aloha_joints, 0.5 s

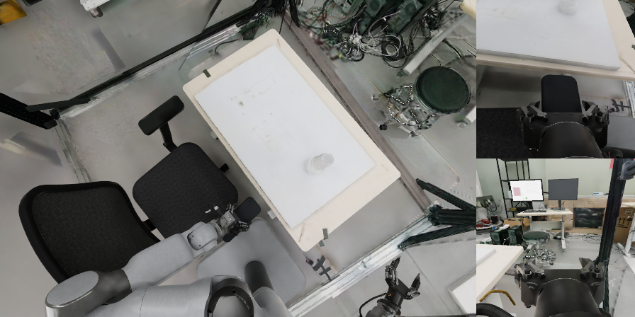R joints -76 82 31 114 6 -25 -7, 540 -194 113, 95 16 -27, 16 -99 -1, 88. L joints 153 -55 -59 -137 -54 16 -4, 147 331 15, 56 -9 -83, 6 -99 15, 88. Camera 151 377 1049, 11 16 -98, 81 -59 -1
[2.673, -0.963, -1.038, -2.391, -0.944, 0.277, -0.077, 1.00, -1.335, 1.424, 0.540, 1.996, 0.110, -0.428, -0.119, 1.00]

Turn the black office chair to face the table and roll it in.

[2.668, -1.066, -1.118, -2.432, -0.919, 0.253, -0.005, 1.00, -1.335, 1.424, 0.540, 1.996, 0.110, -0.428, -0.119, 1.00]
